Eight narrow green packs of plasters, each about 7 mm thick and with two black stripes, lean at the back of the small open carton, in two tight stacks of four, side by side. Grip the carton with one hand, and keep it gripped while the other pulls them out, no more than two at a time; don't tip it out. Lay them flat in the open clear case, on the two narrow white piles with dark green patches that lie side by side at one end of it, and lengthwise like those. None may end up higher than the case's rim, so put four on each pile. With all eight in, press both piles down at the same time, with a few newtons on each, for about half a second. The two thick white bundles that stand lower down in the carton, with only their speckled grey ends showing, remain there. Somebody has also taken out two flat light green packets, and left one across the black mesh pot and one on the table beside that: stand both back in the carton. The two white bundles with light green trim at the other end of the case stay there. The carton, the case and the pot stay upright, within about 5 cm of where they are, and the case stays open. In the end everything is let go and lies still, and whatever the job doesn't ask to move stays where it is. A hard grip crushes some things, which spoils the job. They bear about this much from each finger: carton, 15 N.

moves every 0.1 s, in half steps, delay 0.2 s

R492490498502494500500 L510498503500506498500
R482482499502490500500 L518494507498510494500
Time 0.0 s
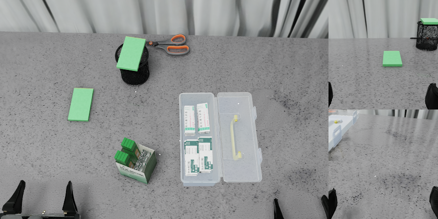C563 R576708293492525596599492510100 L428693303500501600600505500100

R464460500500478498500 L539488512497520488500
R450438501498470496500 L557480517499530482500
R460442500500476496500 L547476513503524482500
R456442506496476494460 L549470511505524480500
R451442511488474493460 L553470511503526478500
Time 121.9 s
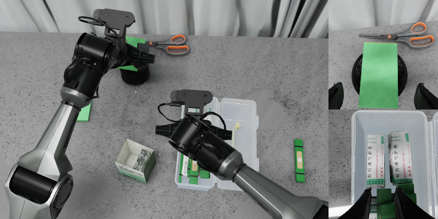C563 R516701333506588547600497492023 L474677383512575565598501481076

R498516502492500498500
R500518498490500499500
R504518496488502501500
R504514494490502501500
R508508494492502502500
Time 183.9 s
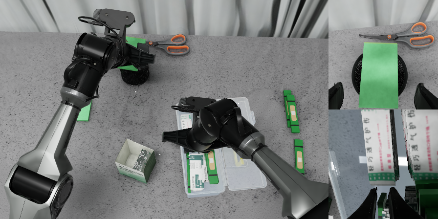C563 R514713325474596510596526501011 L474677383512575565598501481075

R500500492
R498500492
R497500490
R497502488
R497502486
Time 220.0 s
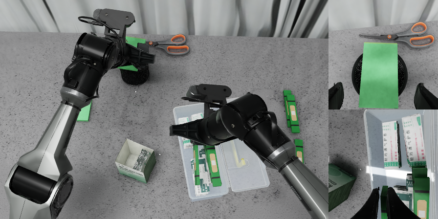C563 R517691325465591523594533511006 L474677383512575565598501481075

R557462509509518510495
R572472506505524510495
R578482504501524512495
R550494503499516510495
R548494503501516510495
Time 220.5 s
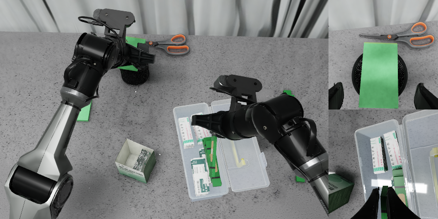C563 R530681326465587535593538500006 L474677383512575565598501481075

R556494503501518510495
R544498504500514508495
R548500505501514510495
R556502503499516512495
R542506504499512510495
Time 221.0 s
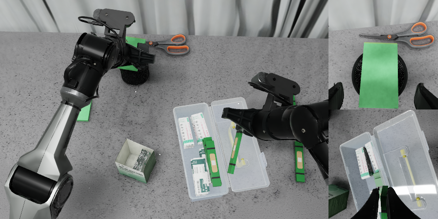C563 R541678325465584540590543489006 L474677383512575565598501481075

R548508501499514510495
R556512499499516512495
R542514502499512510495
R546514502499512512495
R556514503499516514495
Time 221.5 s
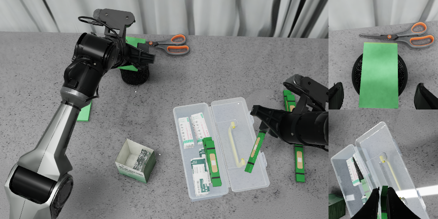C563 R555677324466582546584548477006 L474677383512575565598501481075

R544514504499512512495
R546516505499512512495
R552520505499512512495
R565526511498510506495
R565532515498506502495
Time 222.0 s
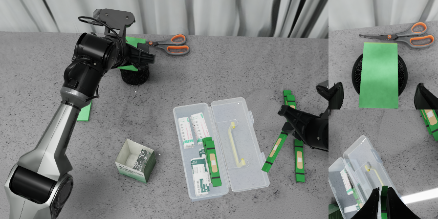C563 R566677323467580551579553469006 L474677383512575565598501481075

R565536517498504498495
R565542519496504498495
R567546520496504498495
R567546524498504498495
R568546526498506498495
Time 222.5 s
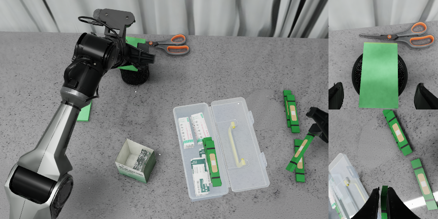C563 R582681323475580554579549463006 L474677383512575565598501481075

R563542525500506498495
R545536522
R537532520498502502495
R531530518498502502495
R529528518
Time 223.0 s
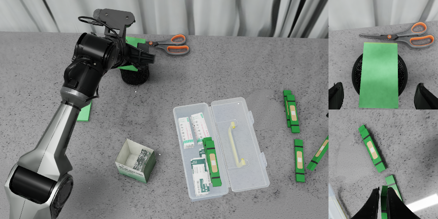C563 R595686324482581555580545460006 L474677383512575565598501481075

R525526519500502502495
R521524519
R513520517
R513520515
R513520515500500504495
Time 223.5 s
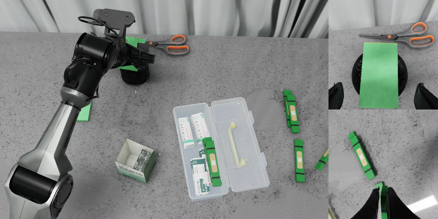C563 R600688325484582555580543459006 L474677383512575565598501481075

R515520517
R513518517
R509518518
R503514516
R499512516
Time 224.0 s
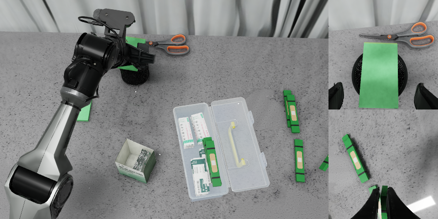C563 R603689325485582555581542458006 L474677383512575565598501481075

R499510516
R499510516
R497510516
R497508514
R499504510
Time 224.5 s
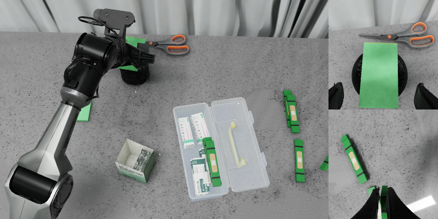C563 R603691326484582555580543458006 L474677383512575565598501481075

R498500504
hold
hold
hold
hold
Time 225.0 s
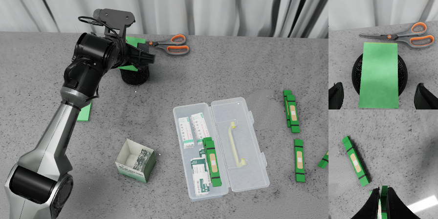C563 R603691327483582555579545459006 L474677383512575565598501481075

R503506510498502500495
R505512518496502504495
R510522536494504508495
R514532545493506512495
R515536553491508515495
R515536555491508517495
R513532555491508517495
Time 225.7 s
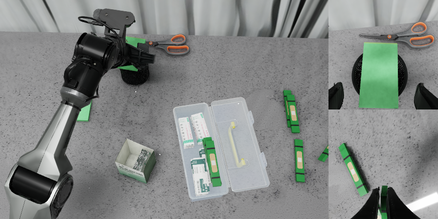C563 R606696334480583552576547455006 L474677383512575565598501481075

R511530553491506517495
R507528552491506517495
R504526546491504517495
R498514528493502512495
R493510520495502510495
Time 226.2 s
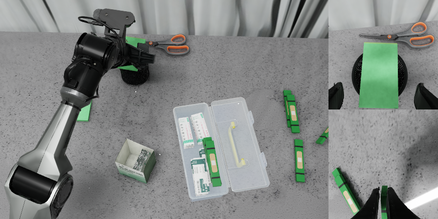C563 R611704345475584549569551448006 L474677383512575565598501481075

R491506517495502510495
R489500511496500508495
R488500503496500508495
R486498497496498508495
R486498497498498508495
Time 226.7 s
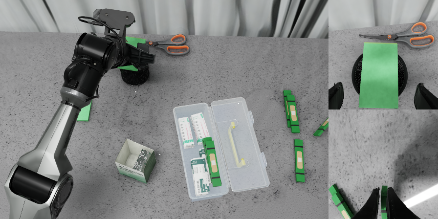C563 R613710351472584547564553444006 L474677383512575565598501481075

R486498497498498508495
R486494497498498506495
R488492495498498506495
R490494495498498506495
R490494493498498506495
